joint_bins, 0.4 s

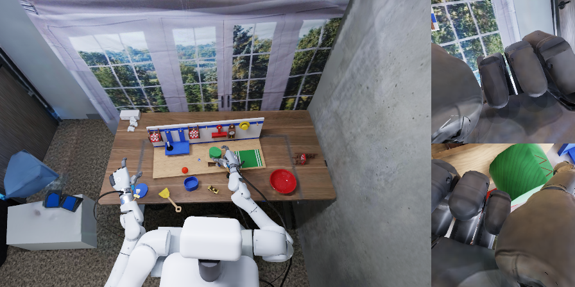R joints -51 -25 -38 -121 -20 -47 -9, 579 -26 141, 43 60 -67, -80 60 3, 85, tips -67 -110 244, -66 -210 244, -21 -128 155, -1 -126 152, 16 -134 143. L joints 111 25 -25 -152 49 37 3, 403 430 291, 65 12 -75, 47 72 51, 91, tips -85 121 215, -87 228 213, -33 154 119, -11 157 116, 4 170 108. Camera -157 -15 1381, 55 0 -83, 1 -100 0

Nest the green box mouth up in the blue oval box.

131 132 125 132 127 127 126 83 132 118 129 132 138 129 128 128 128 128 128 128 128 128 128 128 128 128 128 128 128 128 254 128 128 128 128 128 128 128 128 128 128 128 128 128 128 128
